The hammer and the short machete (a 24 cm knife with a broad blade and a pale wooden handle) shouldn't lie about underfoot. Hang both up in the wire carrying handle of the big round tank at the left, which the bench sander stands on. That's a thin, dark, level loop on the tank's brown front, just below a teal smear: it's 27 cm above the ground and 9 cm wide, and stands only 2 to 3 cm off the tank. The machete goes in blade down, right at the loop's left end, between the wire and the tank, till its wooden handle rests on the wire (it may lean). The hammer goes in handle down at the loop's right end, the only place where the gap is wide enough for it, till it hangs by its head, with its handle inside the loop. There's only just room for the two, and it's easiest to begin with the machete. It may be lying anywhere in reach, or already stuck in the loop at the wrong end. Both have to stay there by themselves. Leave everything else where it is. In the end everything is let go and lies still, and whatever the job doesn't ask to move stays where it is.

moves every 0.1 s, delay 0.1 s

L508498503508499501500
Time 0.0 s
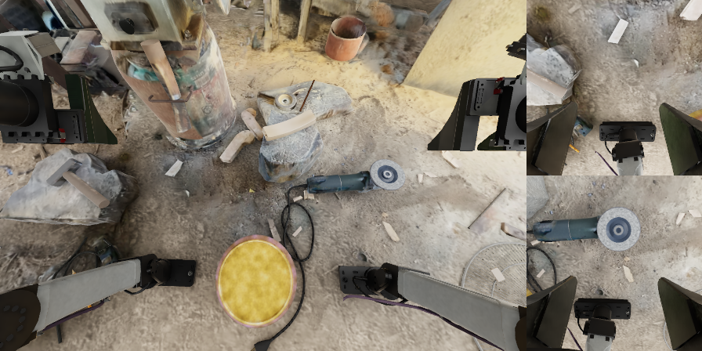C569 R590577295501588548600499500087 L414576296501589547600499500087

L517496505515497501500
L524491507522496501500
L525481510529494502500
L522478515532492502500
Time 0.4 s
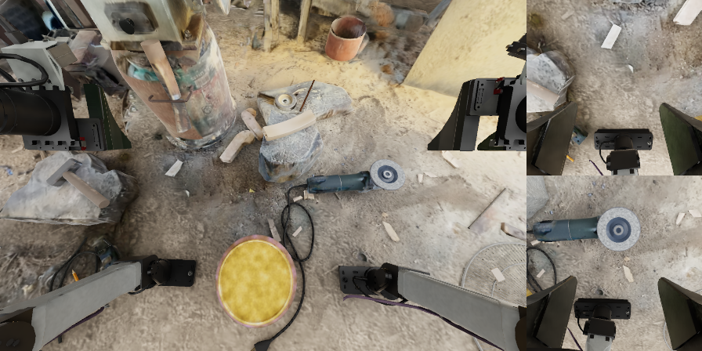C569 R590577295501588548600499500087 L420579296501584554600500499087

L520479518532491501500
L519480520532490500500
L519478521532489500500
L519475521533489500500
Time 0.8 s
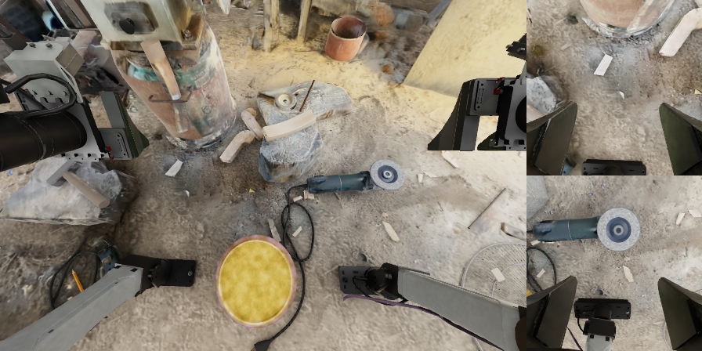C569 R590577295501588548600499500087 L429578297498568573600503501087

L517472520534488499500
L507473517527489498500
L505472515526489497500
L505472514525490497500
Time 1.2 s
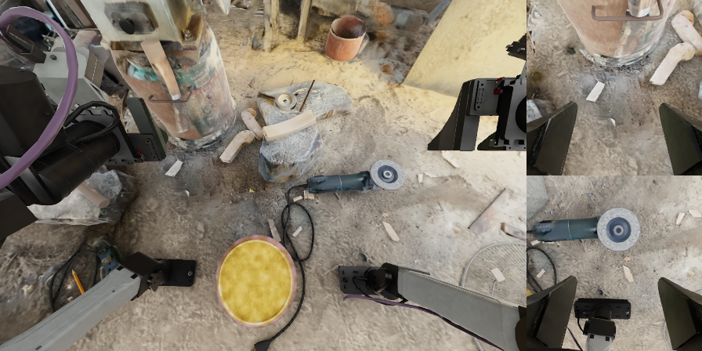C569 R590577295501588548600499500087 L436576301493550586600506505087

L509476510524492497500
L504477508520493497500
L501476507518493496500
L501476506517493496500
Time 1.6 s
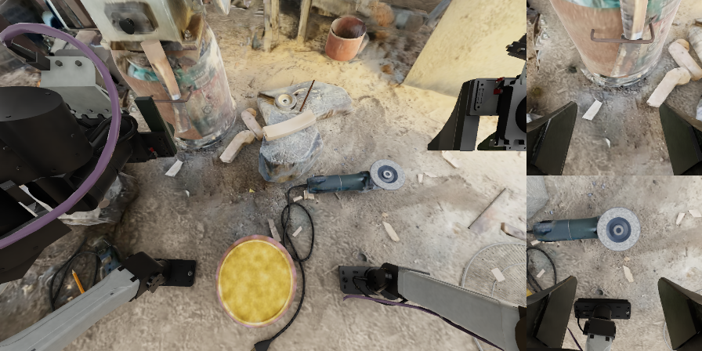C569 R590577295501588548600499500087 L440575304489536593599506509087

L504479504516495497500
L504481504516495497500
L503481503515495497500
L502480502515495498500
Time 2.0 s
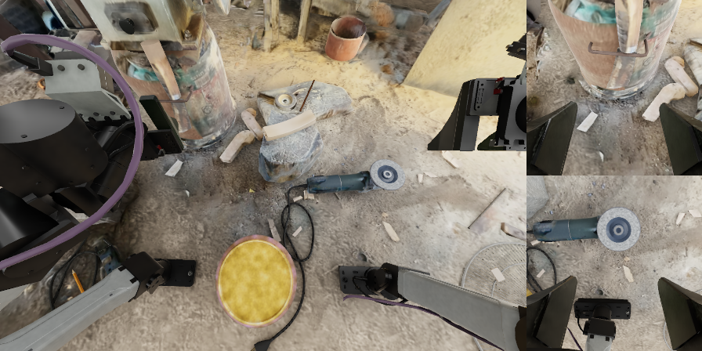C569 R590577295501588548600499500087 L442574305487527596599504512087

L499480501512496498500
L497482500509497498500
L495484500507497498500
L496486499506498498500
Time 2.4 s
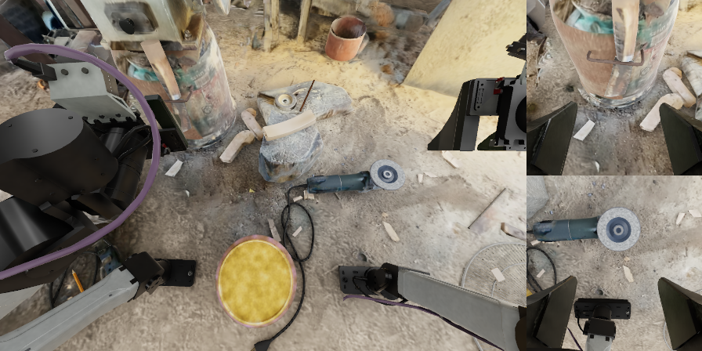C569 R590577295501588548600499500087 L444572306485520597599503514087

L496488498505498498500
L496489498505498498500
L497491498504499498500
L499495499
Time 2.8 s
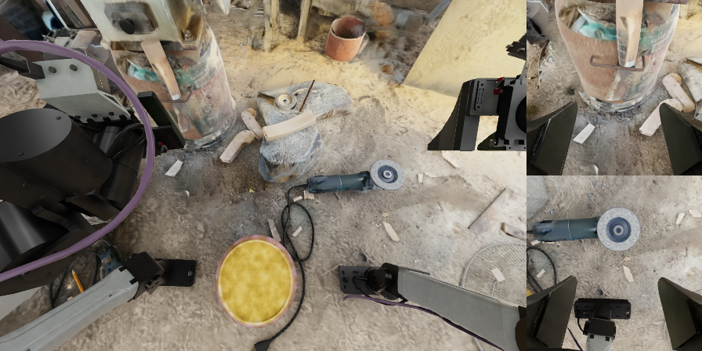C569 R590577295501588548600499500087 L443570306484517597599501516087

hold
hold
hold
hold
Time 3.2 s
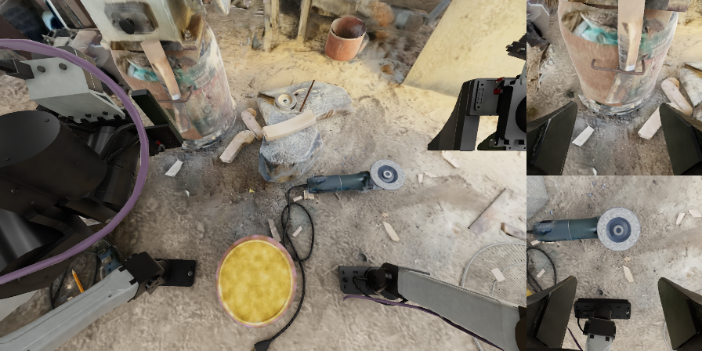C569 R590577295501588548600499500087 L443568306484515597599500516087

hold
L499498515498503499479
L499496530496506498479
L501493538495509497488
L506485542497513495500
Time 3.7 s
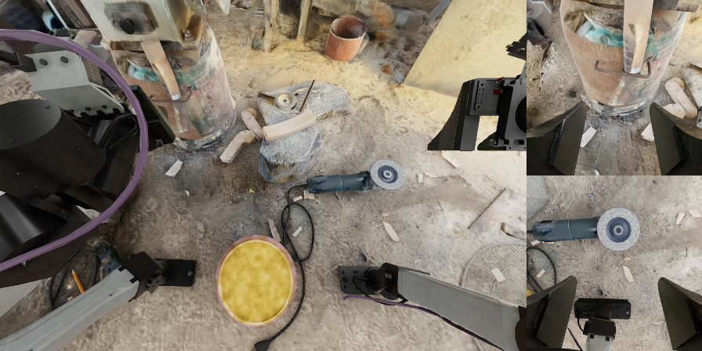C569 R590577295501588548600499500087 L440570310482518597598501518067

L511483543497516494500
L511481544497517493500
L513484543497516494500
L514491537497514495500
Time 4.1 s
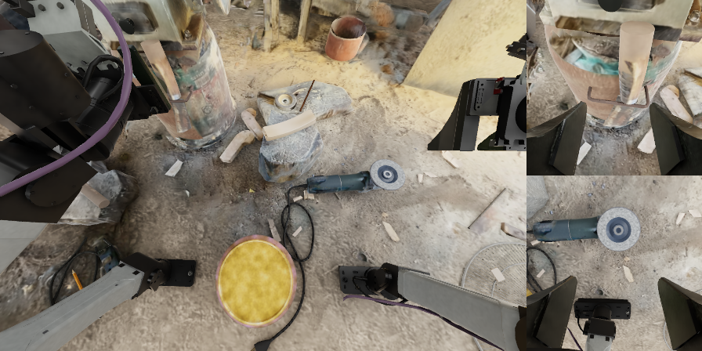C569 R590577295501588548600499500087 L438567325490523597599497511067

L513495527497512497500
L510496522498509498500
L507495519500507498500
L506495517500505498500
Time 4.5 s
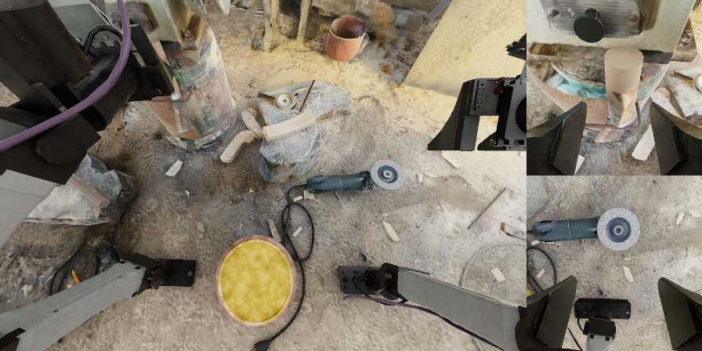C569 R590577295501588548600499500087 L440568333498526597600495503067

L504493514501504498500
L504490514502503498500
L503488514503503498500
L503488515503502498500
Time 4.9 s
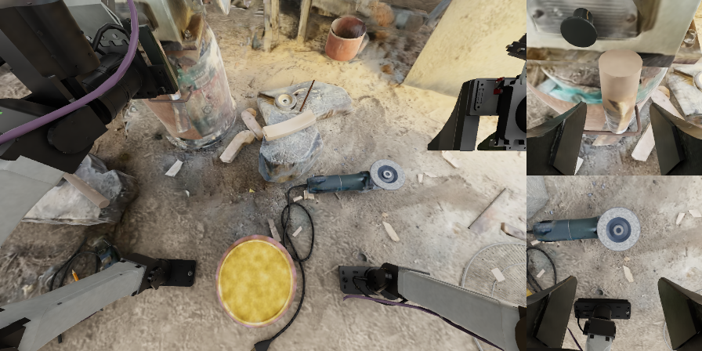C569 R590577295501588548600499500087 L441570336500529596600495502067

L503489516503502498500
L502488516504502498500
L502487515504502498500
L501486512504502498500
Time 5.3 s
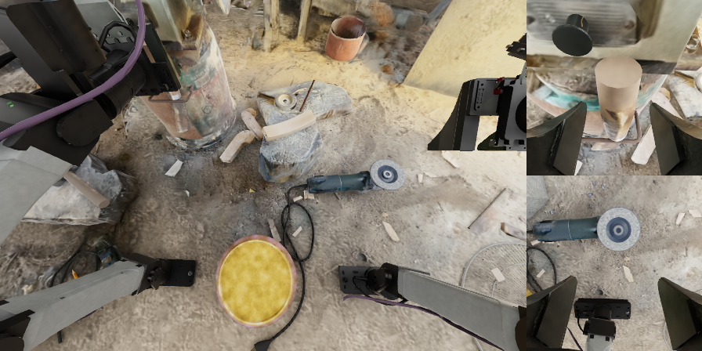C569 R590577295501588548600499500087 L442571338500529596600495502067

L502485510504503498500
L502485508504503498500
L502486508504502498500
L502486508503502498500
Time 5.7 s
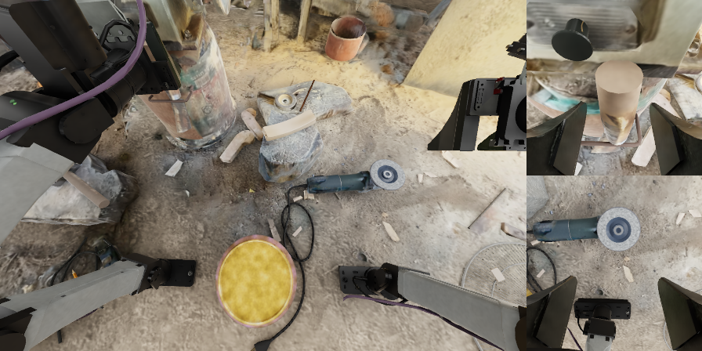C569 R590577295501588548600499500087 L441571340500529596600495501067

L501486508503502498500
L501489506503502498500
L501495503
L502499502
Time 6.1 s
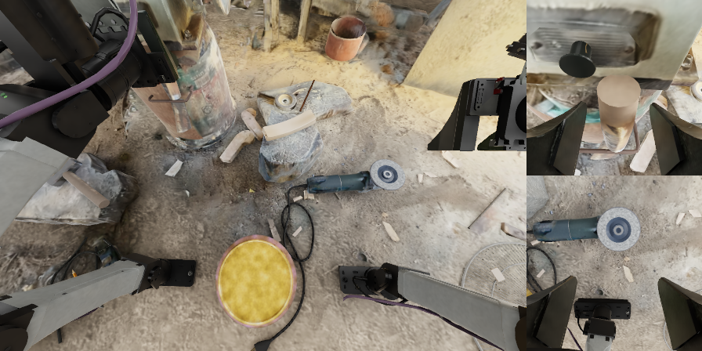C569 R590577295501588548600499500087 L441567341502526597600493500067

hold
hold
hold
hold
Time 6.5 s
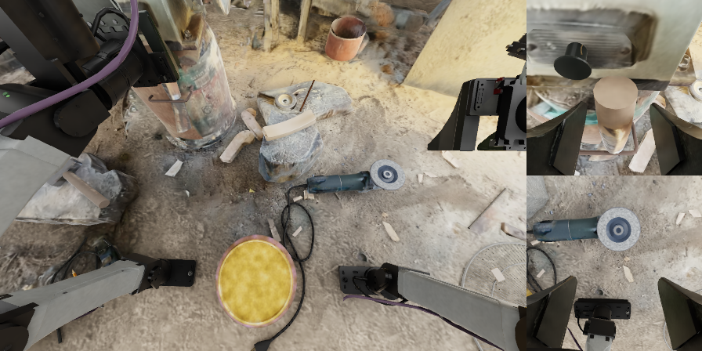C569 R590577295501588548600499500087 L442568342503526597600493499067

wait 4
L500500500500500500460
L500500499500500500460
L500500499500500500460
L500500499500500500468
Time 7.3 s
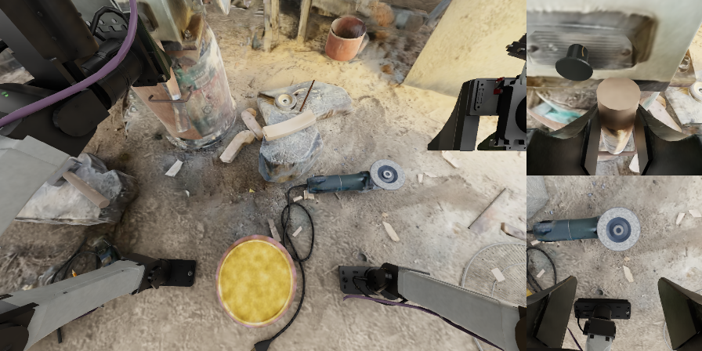C569 R590577295501588548600499500087 L442567342503526597600493499033

L500500499500500500469
L500500499500500500469
L499495496504500499490
L497489492508500498490
L491487489511500496490
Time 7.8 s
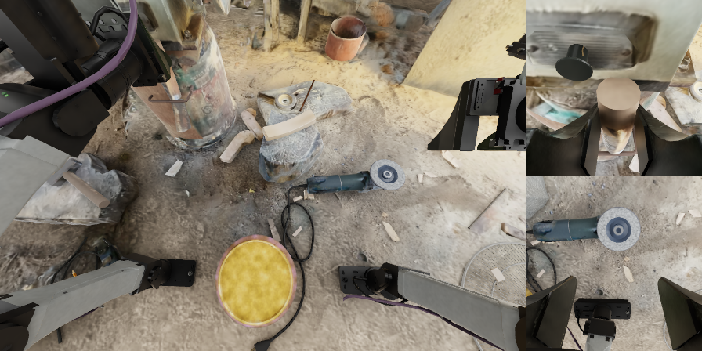C569 R590577295501588548600499500087 L442567342503525597600493499033

L485485486512499495490
L477486485512499493490
L474488486511499492490
L473489486510499491490
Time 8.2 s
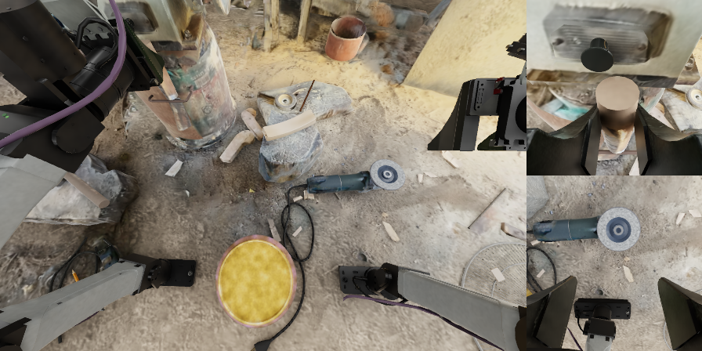C569 R590577295501588548600499500087 L438566339504517598599488498032

L475490487509500491490
L484491489508501493490
L489495490507501495490
L492497491506501496490
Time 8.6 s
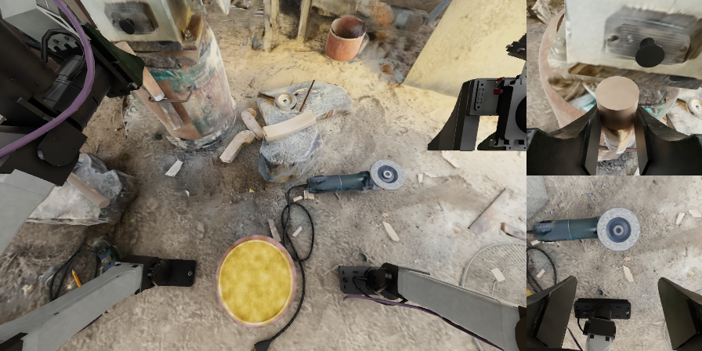C569 R590577295501588548600499500087 L429566337502511599598481500032

L492498491505501497490
L493502494501500499490
L495504497497500500490
L497506498495499501490
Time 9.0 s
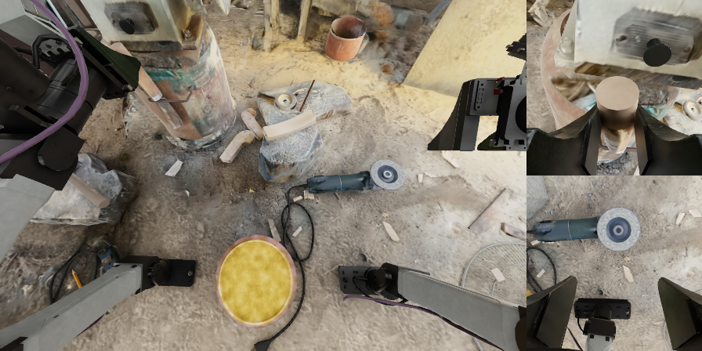C569 R590577295501588548600499500087 L427565336504508600598478498032

L497506501492499501490
L497507503488499501490
L497508505486499501490
L497507503489499501490
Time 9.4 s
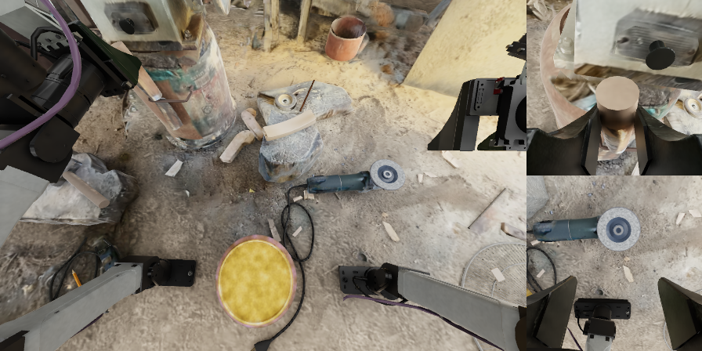C569 R590577295501588548600499500087 L427566338504514599598478499032

L497506499492499501490
L497505496495499501490
L498504496496500501490
L498504496497499501490
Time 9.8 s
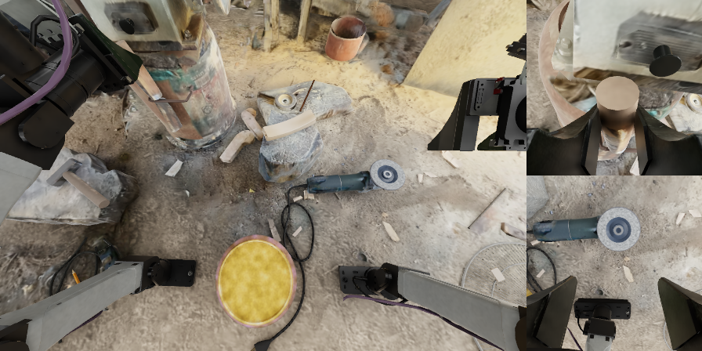C569 R590577295501588548600499500087 L427566339504520598598478501032

L498504496497499501490
L498504496497500501490
L498504496
L498505497
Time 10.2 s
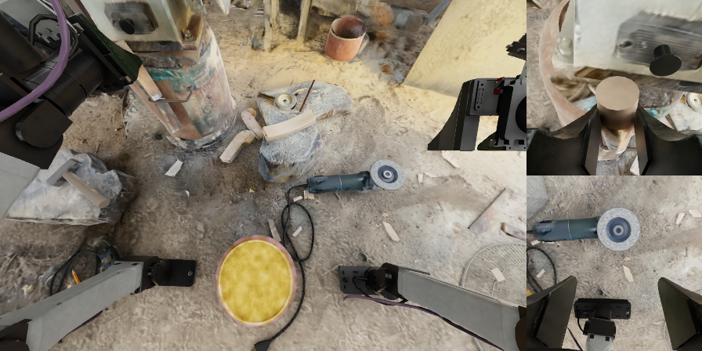C569 R590577295501588548600499500087 L427566339504520598598478501032

L498504497
L498504497
L498504497
L498504497
L499504498
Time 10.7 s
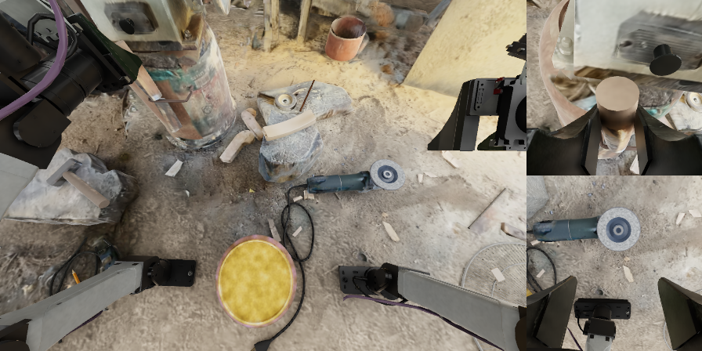C569 R590577295501588548600499500087 L427566339504521598598478500032

L499505498
L499504498
L499505498
L499504498
L499504498
L499504498
L499503499
L499503499
L499503499
L499503499
L499503499
L499503499
L499503500
L499503500
L499503500
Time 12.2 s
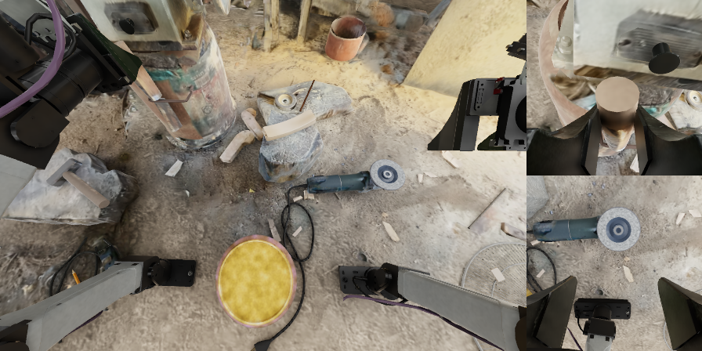C569 R590577295501588548600499500087 L427566338505521598598478500032

L499503500500499500525
L499503500499499500525
L499504501499499500523
L504492506504500498500
L506487508506501497500
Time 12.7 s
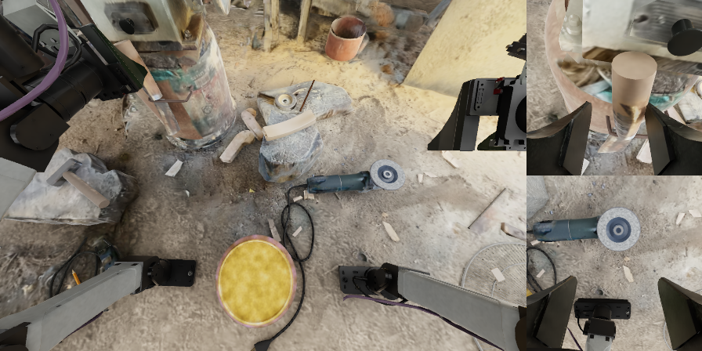C569 R590577295501588548600499500087 L425571336502528596598481503056

L506487507506501497500
L505487507506501497500
L504487492506501498500
L502489476505501498500
L501493468503501498500
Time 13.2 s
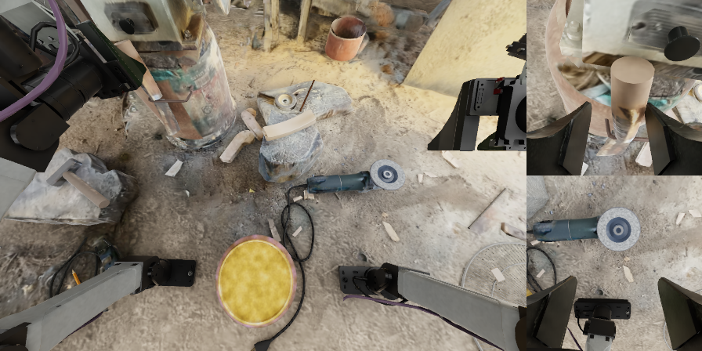C569 R590577295501588548600499500087 L425570336502526597598480503056

L493494462501498498514
L486500462497496499514
L485511468493496499509
L476522481487493499500
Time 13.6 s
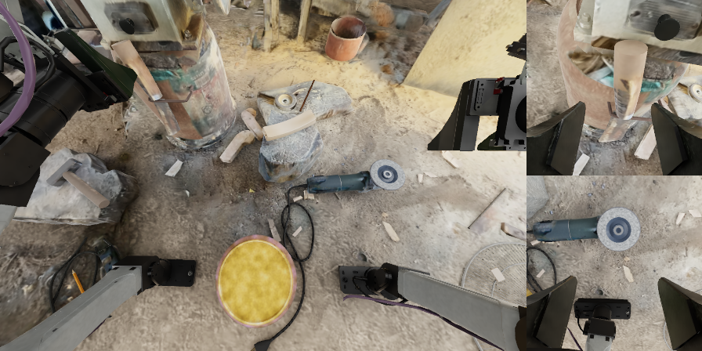C569 R590577295501588548600499500087 L423565325500520598598480504070

L469529492483491498500
L469530497483490498500
L467526499483490498500
L465520499484489498500
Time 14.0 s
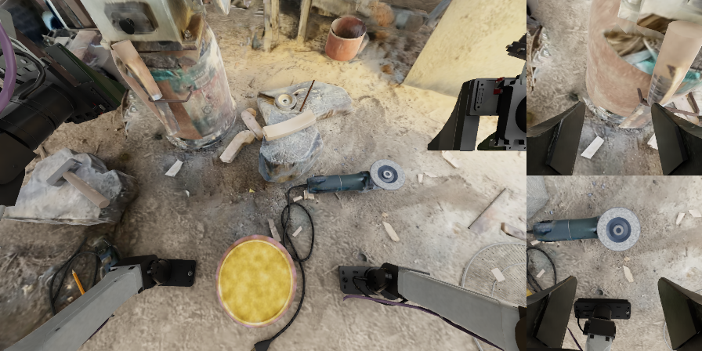C569 R590577295501588548600499500087 L414572323491532594597480516070

L466514498486489498500
L465516496486489498500
L464519493485489497500
L466518492485489497500
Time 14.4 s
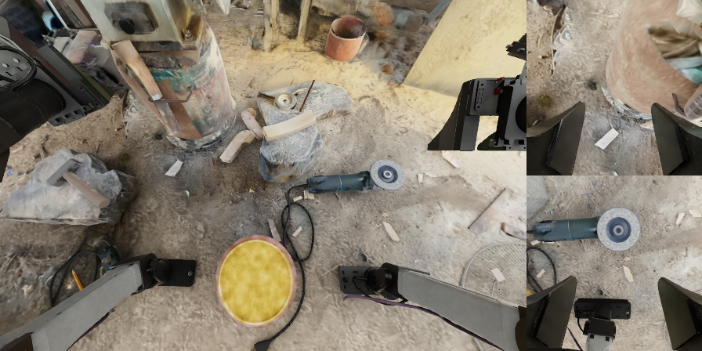C569 R590577295501588548600499500087 L402577324480544588593481530070

L465519490485489497500
L465520488484488496500
L466519487485489496500
L466520485484489495500
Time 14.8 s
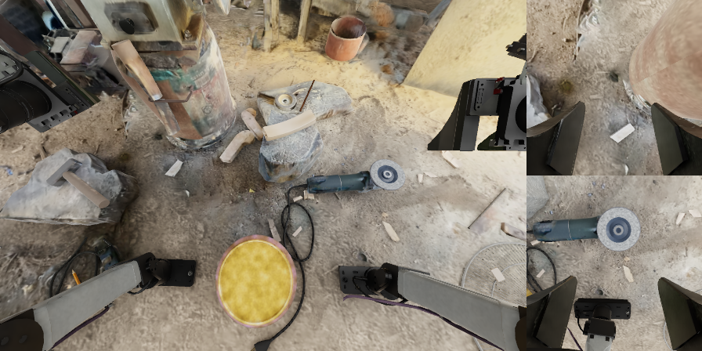C569 R590577295501588548600499500087 L390582322471555579588484544070

L466521482484488495500
L469520481485489495500
L469521478484489494500
L468521476484489493500
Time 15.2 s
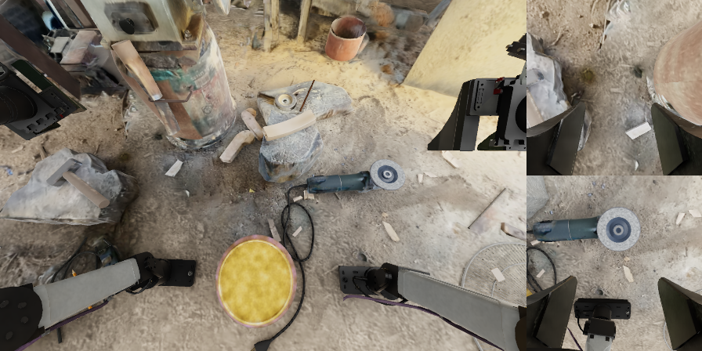C569 R590577295501588548600499500087 L378588319464565567581486557070

L470519477485489493500
L471521474484489493500
L473522471484489492500
L475520471485489492500
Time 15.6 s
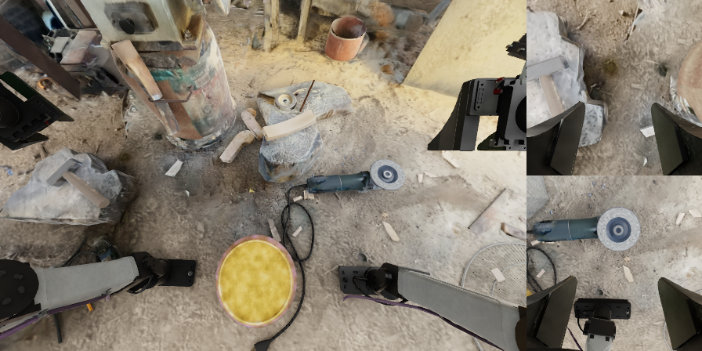C569 R590577295501588548600499500087 L367593314460574555573489568070

L475521468484489491500
L477520467484489491500
L479519468485490491500
L489515474488493492500
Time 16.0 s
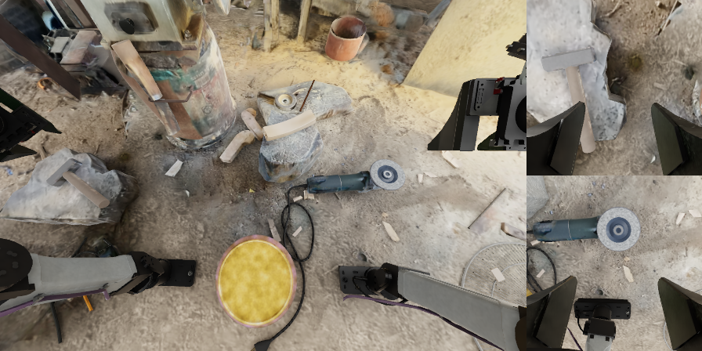C569 R590577295501588548600499500087 L357598306458581541563493577070

L494513476489495492500
L496511478490495492500
L494511478490495492500
L495511479490495493500
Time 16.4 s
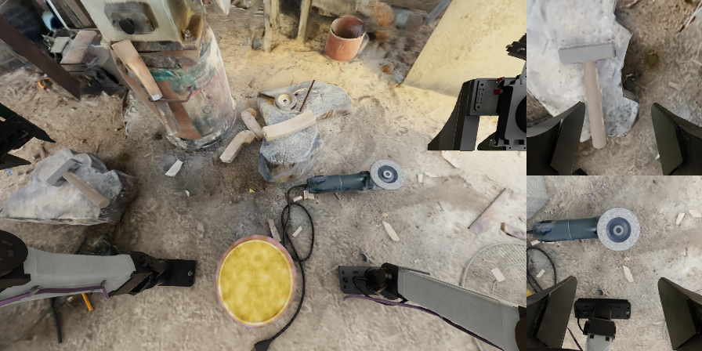C569 R590577295501588548600499500087 L352600301460585533558496582070

L498511481491496493500
L500509483492497494500
L500508483492497494500
L499508484492497494500
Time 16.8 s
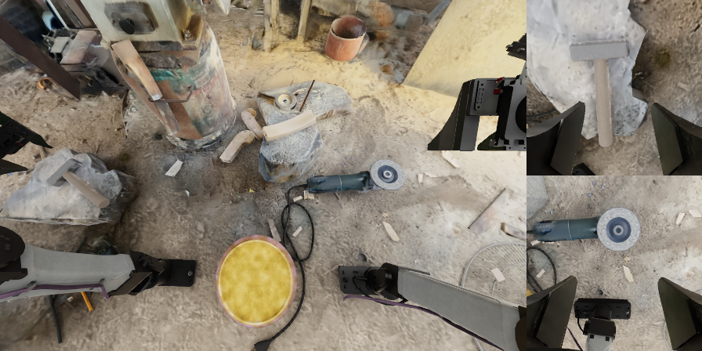C569 R590577295501588548600499500087 L349602298461588528554497584070

L499508484492497494500
L501507485493498494500
L503506487494498494500
L505505489494499495500
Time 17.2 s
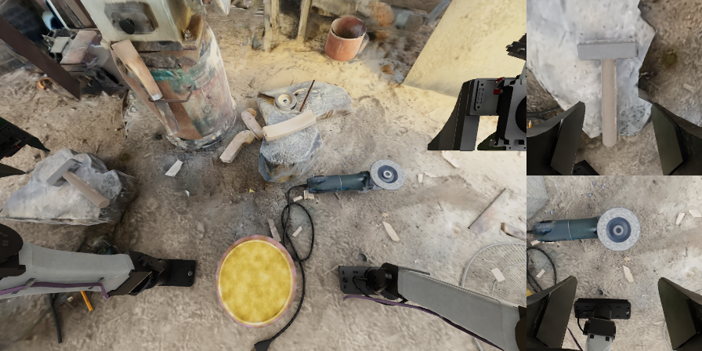C569 R590577295501588548600499500087 L348603296461589525552499585070

L506505491495500495500
L506505491495500495500
L506505491495500495500
L505504492495500495500
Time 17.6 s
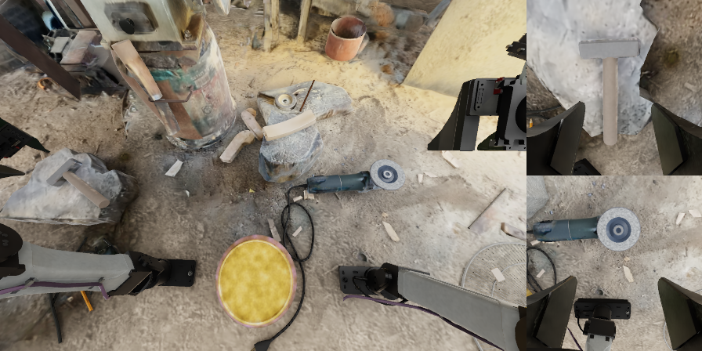C569 R590577295501588548600499500087 L348603296462589524552499586070

L504503493496500496500
L504502495498500498500
L503502497
L502501498
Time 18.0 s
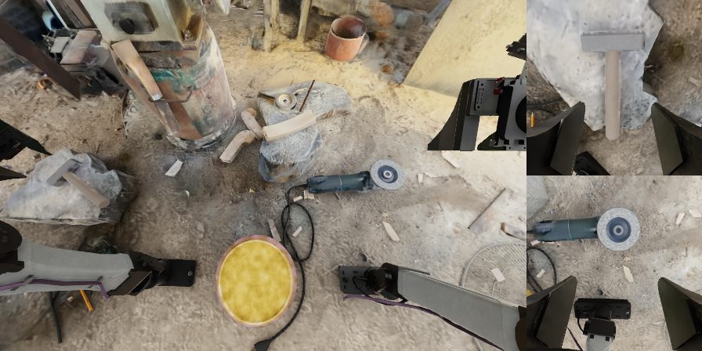C569 R590577295501588548600499500087 L349604294465591521551500586070

L502501499
L502501499
L502501499
L501501499
L501500499
hold
L500498500
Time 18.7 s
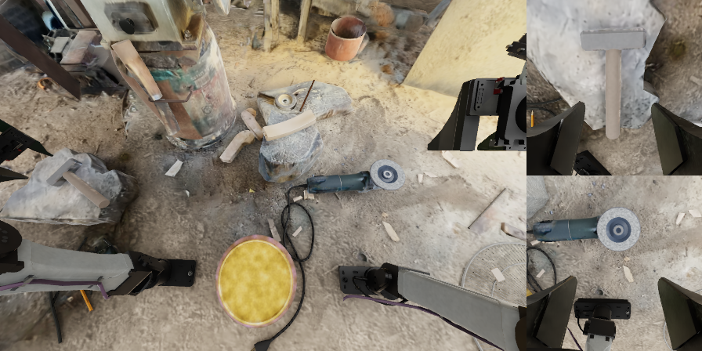C569 R590577295501588548600499500087 L349605294466592520551500586070

L500497500
L500497500
L500496501
L499496501
L499496501
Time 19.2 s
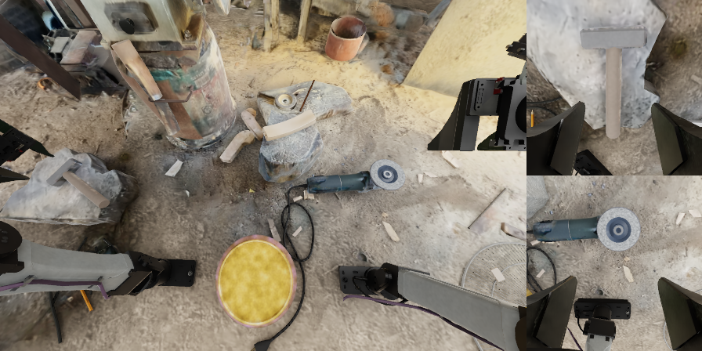C569 R590577295501588548600499500087 L349606293466592520551500586070

L499497501
L499498501
L499499501
L499499501
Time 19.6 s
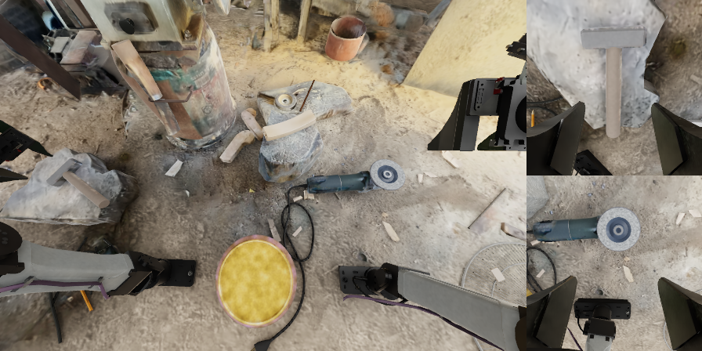C569 R590577295501588548600499500087 L349605293466592520551500586070

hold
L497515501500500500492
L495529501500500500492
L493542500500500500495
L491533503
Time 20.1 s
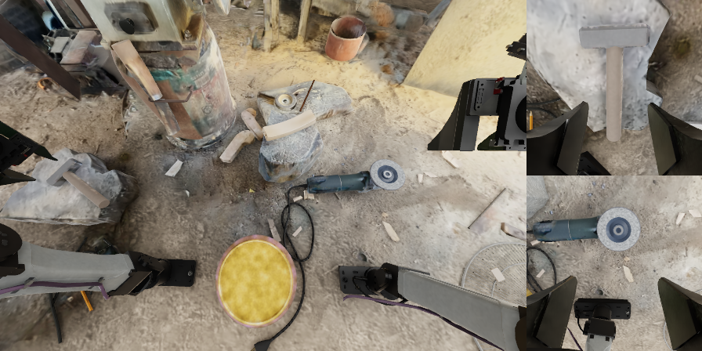C569 R590577295501588548600499500087 L350610292467592519551501586063

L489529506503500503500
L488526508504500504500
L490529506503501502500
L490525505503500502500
